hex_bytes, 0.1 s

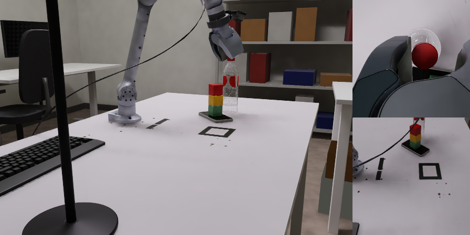R 210 75 1347, 32 93 21, 55 0 -83, 55. Camera 304, 0 23 97, 100 1 0

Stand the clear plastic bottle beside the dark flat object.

83F80073B7FC8147FD72C
